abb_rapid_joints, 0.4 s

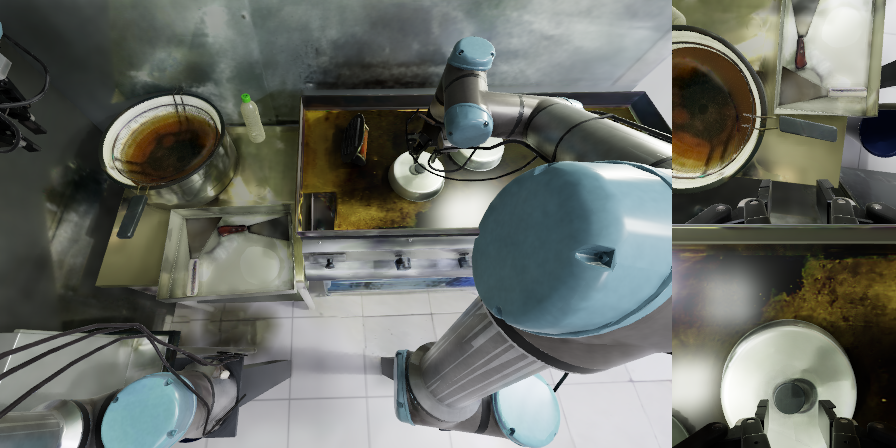R joints 81 -73 104 -121 -90 -9, 574 -258 266, 0 1 -100, 0 100 1, 44. L joints 107 -82 84 -93 -89 -81, 491 598 469, 0 2 -100, -99 -13 -1, 40. Camera 89 2 922, 40 -1 -91, -2 -100 0
T_ROB_R: MoveAbsJ [81.5,-72.9,104.1,-121.3,-89.9,-8.5], vmax, fine, tool0;
T_ROB_R: g_MoveTo 44.1;
T_ROB_L: MoveAbsJ [107.0,-82.1,84.4,-93.1,-89.0,-80.6], vmax, fine, tool0;
T_ROB_L: g_MoveTo 40.2;

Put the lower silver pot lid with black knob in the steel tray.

T_ROB_R: MoveAbsJ [81.3,-72.9,104.2,-121.5,-89.8,-8.7], vmax, fine, tool0;
T_ROB_R: g_MoveTo 43.8;
T_ROB_L: g_MoveTo 39.7;
